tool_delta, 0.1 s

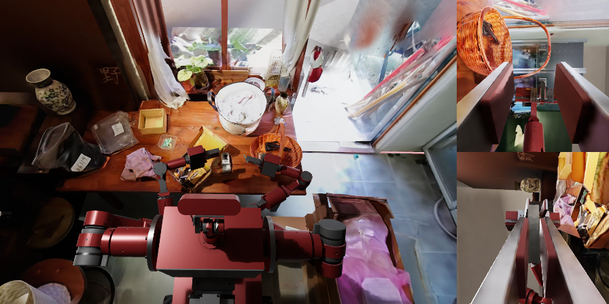R 114 1091 603, -94 1 33, 2 100 4, 8. L -47 1100 646, 94 6 35, 7 -100 -1, 31. Camera 1350, 1 86 51, 100 -1 0

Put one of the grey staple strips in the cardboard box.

R516507553501502504492 L499504511494502496499
